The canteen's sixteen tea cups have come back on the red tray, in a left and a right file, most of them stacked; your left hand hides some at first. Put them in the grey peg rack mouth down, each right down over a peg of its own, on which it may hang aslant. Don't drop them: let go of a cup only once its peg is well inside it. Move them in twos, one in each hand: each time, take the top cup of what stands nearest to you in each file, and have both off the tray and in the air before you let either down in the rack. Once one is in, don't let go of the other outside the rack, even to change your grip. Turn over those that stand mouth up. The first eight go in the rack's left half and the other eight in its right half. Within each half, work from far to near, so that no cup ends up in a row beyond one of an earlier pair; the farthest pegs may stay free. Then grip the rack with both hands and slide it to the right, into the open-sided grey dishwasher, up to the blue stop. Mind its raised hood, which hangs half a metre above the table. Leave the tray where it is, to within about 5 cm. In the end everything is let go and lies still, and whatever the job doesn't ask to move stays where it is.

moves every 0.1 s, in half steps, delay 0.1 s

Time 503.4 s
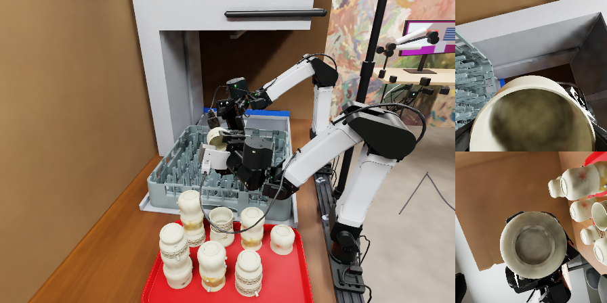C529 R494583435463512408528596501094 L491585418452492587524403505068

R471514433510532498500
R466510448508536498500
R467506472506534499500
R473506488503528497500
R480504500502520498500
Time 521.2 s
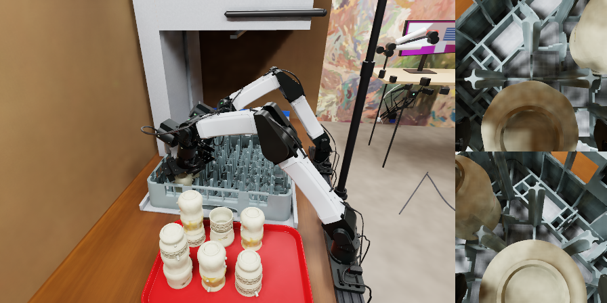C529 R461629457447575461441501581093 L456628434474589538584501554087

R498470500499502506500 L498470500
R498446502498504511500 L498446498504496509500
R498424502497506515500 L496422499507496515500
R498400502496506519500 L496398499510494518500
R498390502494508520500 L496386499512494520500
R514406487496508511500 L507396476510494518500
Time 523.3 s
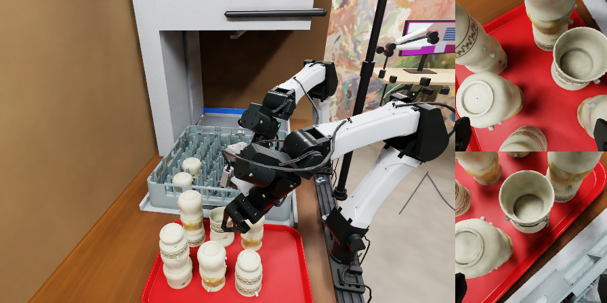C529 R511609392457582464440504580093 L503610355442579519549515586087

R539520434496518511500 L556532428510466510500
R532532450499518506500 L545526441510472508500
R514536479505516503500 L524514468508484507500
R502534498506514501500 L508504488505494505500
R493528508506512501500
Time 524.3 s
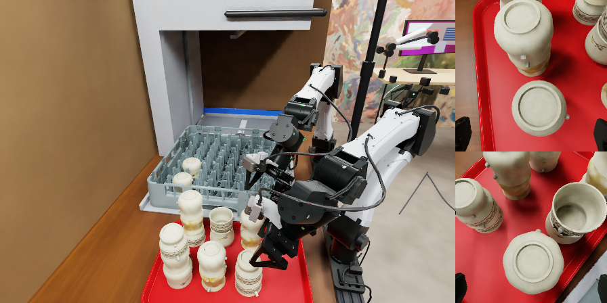C529 R517610381449578464446504584093 L512616344435575512530512595087

R502512502
R504506501
R504504501
R502504502
R503504503
R503504503
R502504502
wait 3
R498514498 L496512501501502496500
R494526493 L490524502502504489500
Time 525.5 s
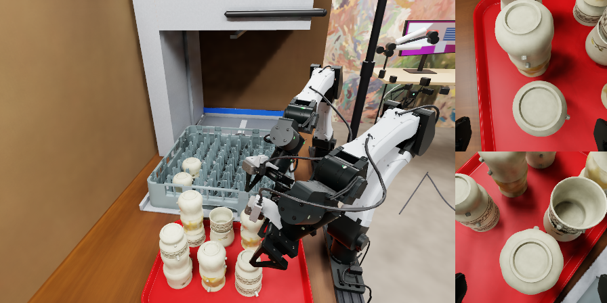C529 R518612381449579466447503585093 L512615344434575512530512595087

R487548488503500497500 L483550508506508480500
R480564484 L480566511507510476500
R478562484503500497500 L482566512505512476500
R477552489 L486558511504510479500
R480530492 L492542508501508484500
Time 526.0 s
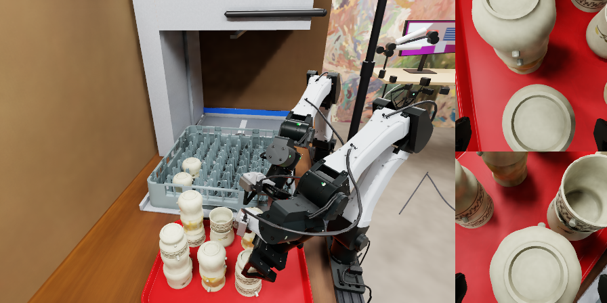C529 R516625379452582469447501585093 L508627345445581520536502593087

R484514491 L495530507497506488500
R487504497 L497514503496504493500
R489500498 L498508502497502495500
R490500500 L498506502
R490498500 L499506504
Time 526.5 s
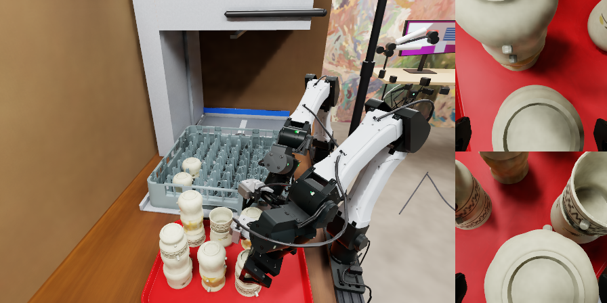C529 R515627378451582469447501585093 L508630345448583521537500593087

R490498500 L499504504
R489498498 L499504504
R490500500 L498504500
R492500502
R496498501
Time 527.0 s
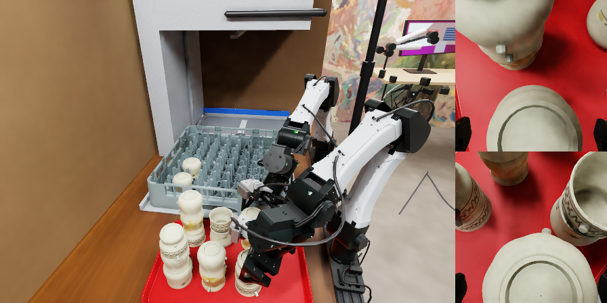C529 R514627378451581468447501585093 L508631346450584521538500592087

L498496498
L498496498
L498496500
L498496500
R500498498500500500460 L498496500500500502460
R500498500500500500460 L498496498500500502460
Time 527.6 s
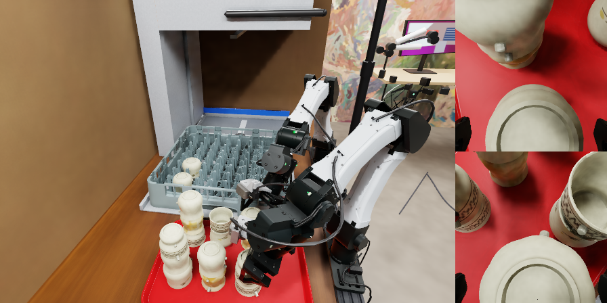C529 R514627378451581468447501585073 L508631346450584520538500592066

R500498500500502500460 L498496498500500502460
R500498498500500500460 L498496498498500502460
R500498498500500500460 L498496498498500502460
R500498498500500500460 L498496498498500502460
L498496498
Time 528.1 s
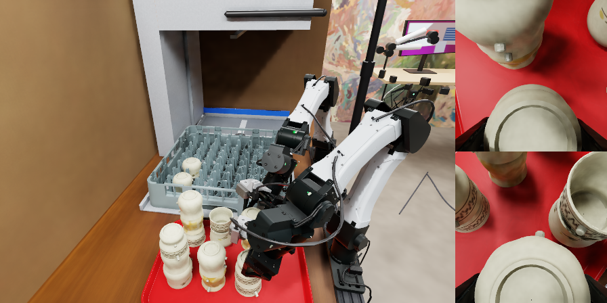C529 R514627378451581468447501585067 L508631346450584520538500592057

L498496498
R500486498 L498486498499498504490
R500476498496500501490 L498474498498498509490
R499454496493500506490 L496454499496494517490
R499432496488498509490 L496438501493492522490
R499404496484498512490 L498424502494490528490
R500378498479496517490 L499420504494490530490
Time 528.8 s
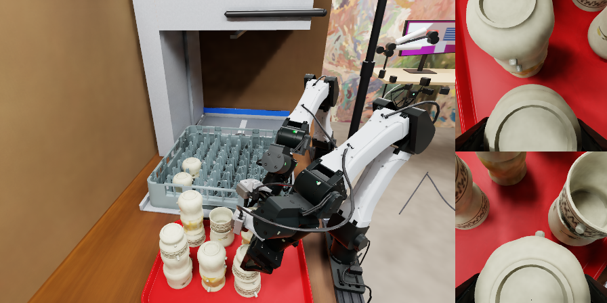C529 R514627378452582469447501585067 L507622345440578514535510593057

R491362524479496517490 L497422533497500525490
R482360551481494516490 L493424563499510516490
R469386593486496511490 L481434600502524508490
R463416621493496506490 L470438617503532503490
R459442642497494503490 L462458635503536497490
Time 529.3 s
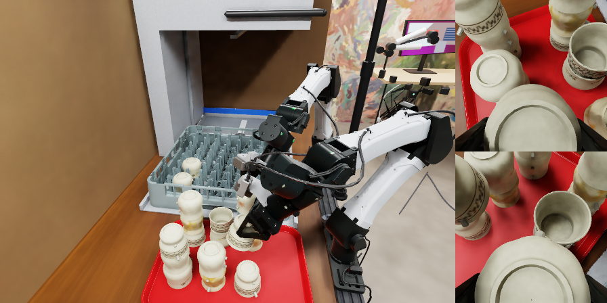C529 R509610390448577462447505584067 L504607361433571522546516587057

R460454648497492505490 L456476645504538491490
R461460652497490507490 L448494655503536485490
R461462652496490509490 L440498658501532485490
R460470646497490513490 L438504657500526490490
R459476642497490515490 L437508655500522492490
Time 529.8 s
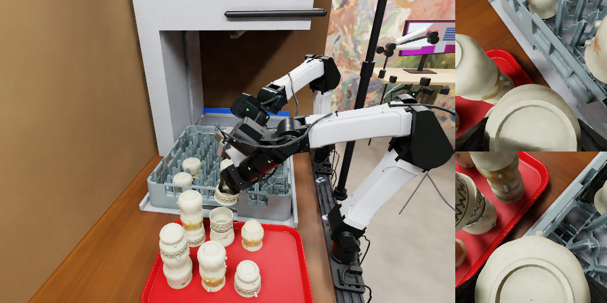C529 R497610425448578466450505587067 L494605397450575543573510567057

R464484628498488517490 L443516641500514492490
R468488617500488518490 L444518631501512494490
R477488593500486518490 L453520606501506494490
R483488573502486518490 L458520589501504496490
R495480536499486516490 L472510551
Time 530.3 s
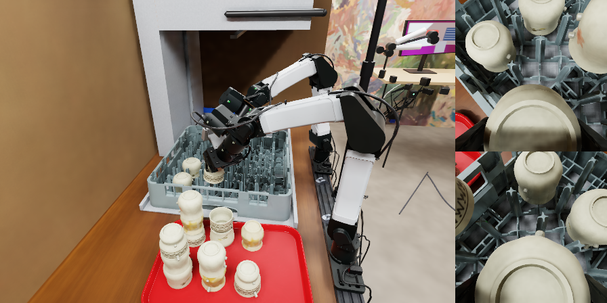C529 R488614451444576467450501587067 L484610424460577549582506558057

R504474509499488513490 L482502522
R507472492498490511490 L489496505
R506468490496492511490 L489496505
R505470493496494509490 L491498504
R505470495496496509490 L490500502
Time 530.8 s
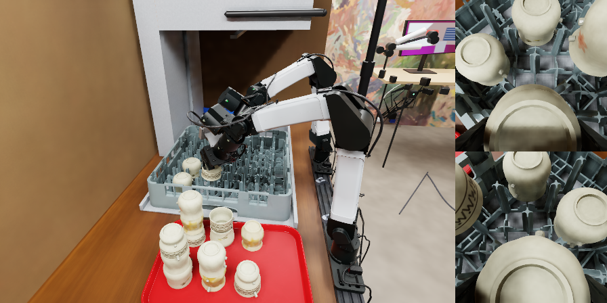C529 R487615453444575465447500585067 L483611427460577549581505558057

R505472497498498509490 L493500504
R503476497497500507490 L497502503
R502486500
hold
hold
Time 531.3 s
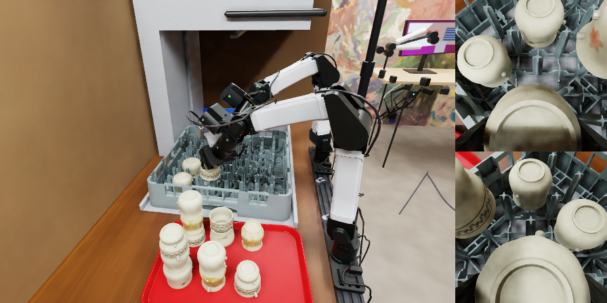C529 R488610452442572463446499584067 L482611427459577549581506559057

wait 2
R498518500501500496490 L500514502497500497490
R498534500502498491490 L501528504496500493490
R496566501505498485490 L501556504491502488490
R494596501507496478490 L501578504488504484490
R494608501507496476490 L500576502489504486490
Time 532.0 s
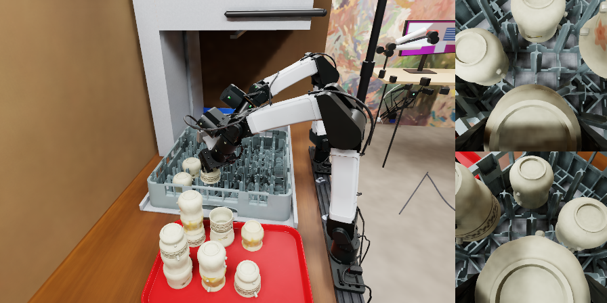C529 R488615452445575464445500584067 L482618428464581546581503558057

R494600501508496480490 L500566502492504490490
R494570501505496487490 L500542500494504493490
R497556503504498489490 L504532499495504495490
R498542502502498491490 L503520497495504497490
R498534502503498493490 L503508497
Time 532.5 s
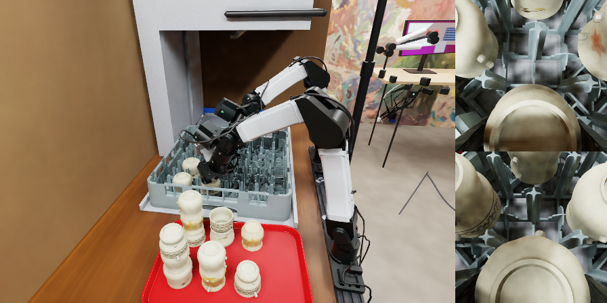C529 R487625452451580465444502583067 L481628429469585543581500558057

R498530502503498493490 L504504499
R498530502503500493490 L504502499
R498530502503500493490 L504504499
R498530502503500493490 L503502497
R498524502 L503504497
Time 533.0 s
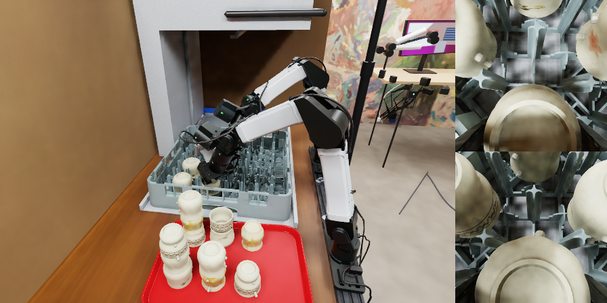C529 R487628452452581465444503583067 L481628429469585543582501557057

R498512502 L503502497
L503502497
L502502498
L502502498
hold
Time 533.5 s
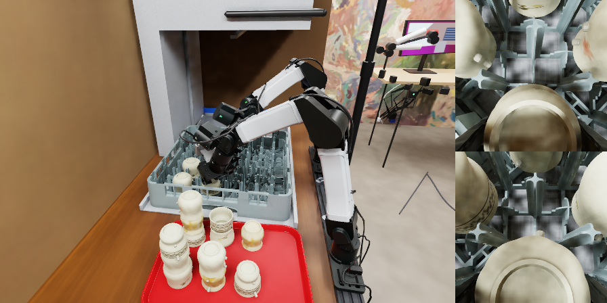C529 R488629452453581465444503583067 L481628429469585543583501556057

hold
hold
R498498502500500500516 L500502500502500500531
R498498502500500500516 L500502500502500500531
R498498500500500500514 L502502500500500500525
hold
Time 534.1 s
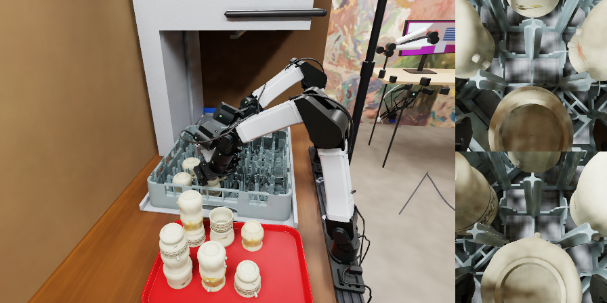C529 R487629453453581465444503583082 L482628429470585543583501556087

hold
L499502496
L501502496
R498486498499500504500 L500490498502498502500
R498472498497502507500 L502476498503498505500
R498448498496502511500 L502452498508496508500
R498424498496504517500 L500430498511496514500
R498398498493504524500 L500406498514494519500
R498382498491506526500 L502398498517494521500
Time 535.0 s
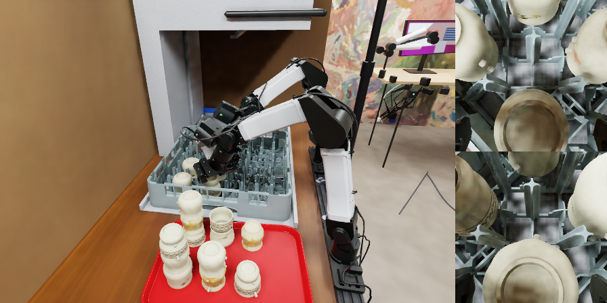C529 R487625453450579465444501583082 L481621429465582546583503556087

R510396479494508520500 L511412473514492515500
R520414461496510511500 L523432448512490510500
R535434433500512502500 L541458413507488505500
R544446409503512497500 L549480385506486499500
R548456393507516494500 L559498364503486495500
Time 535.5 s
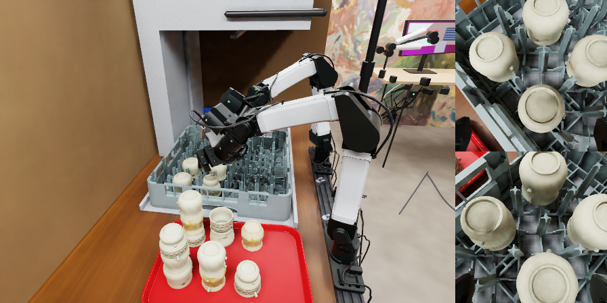C529 R491613443447578466445499584082 L485608418455575548578507563087

R552464389507520494500 L566508359503486495500
R552480382509524494500 L570518352502482498500
R554504380508528492500 L574526349502480500500
R553528378510532492500 L574534349502476502500
R553536378509534494500 L572540349500474502500
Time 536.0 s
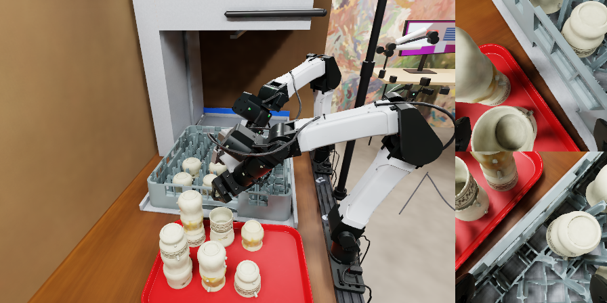C529 R504611415451583474449497586082 L496611383447576537563506578087

R549536379504536499500 L568544358501472504500
R546536384498538502500 L563546368499470506500
R543540395492540502500 L557546383500472508500
R540544401488540501500 L551546395500476508500
R532542421486536501500 L537538418500482508500
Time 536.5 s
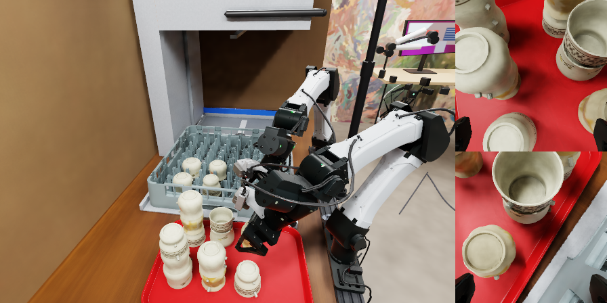C529 R515621388451585482462497592082 L508620350436575517536509593087

R527538437486534501500 L529532436500488510500
R515522464490526500500 L518520471502496508500
R504504483493518504500 L512514497505504503500
R499494496495512503500 L507510513505506503500
R500492500497508505500 L506510511506504501500
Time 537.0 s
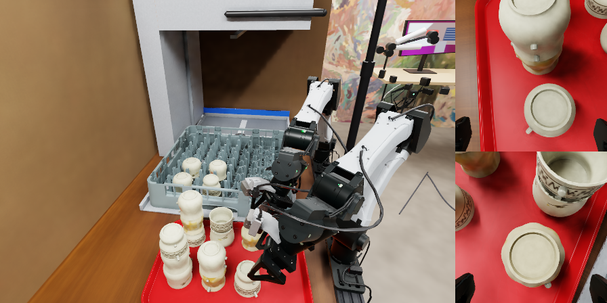C529 R518627380450585484473503596082 L511623341432573511530513595087

R502492498499506504500 L506510511506502501500
R502494498499504504500 L506510511506502501500
R502494498 L506508509
R503496497 L503502505
R502496500
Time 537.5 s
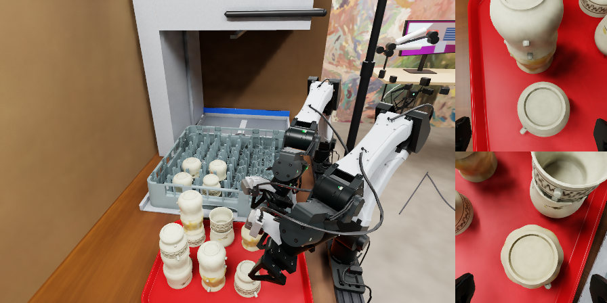C529 R518626380448584485475503597082 L512624342432573514530511595087

hold
hold
hold
hold
hold
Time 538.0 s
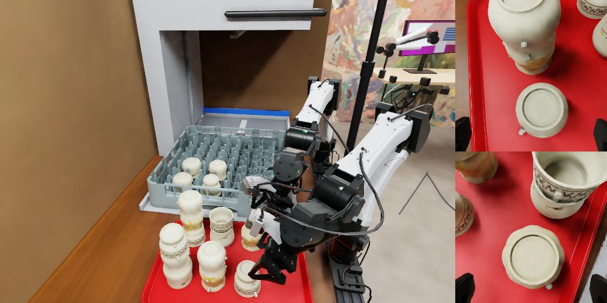C529 R518626380448584485476503597082 L512624343432572514531511595087

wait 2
R498512500 L497514503501502496500
R493524497502500500500 L491528506504504491500
R487552499505502497500 L482552512506508482500
R482580502509502494500 L477572517507510476500
R478594503511502494500 L479572517505510476500
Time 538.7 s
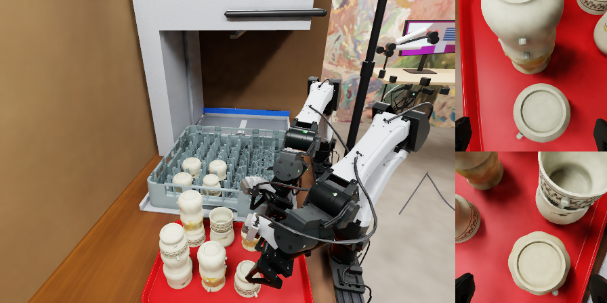C529 R517628377447583482476505597082 L509630344437575519535506594087

R481592506511502494500 L486566511504506479500
R484570510509502494500 L491548506501504484500
R485554514509502494500 L493536506499502488500
R487542515507500494500 L495522505498500492500
R488536513507500494500 L497514505499500494500
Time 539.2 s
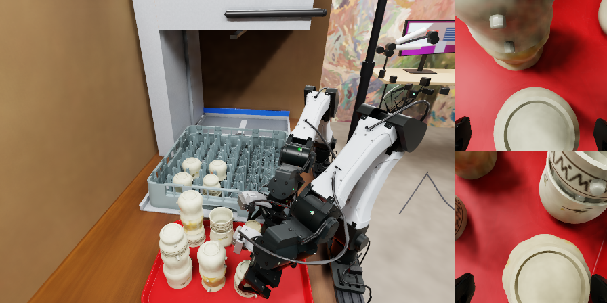C529 R515637376448584485476503597082 L507638345444580522538502592087

R490530512505500495500 L499512504501500494500
R492530512507500494500 L498510502501500494500
R494532511507500494500 L498510502
R492530512505500495500 L498508502
R494526510505500495500 L498504500
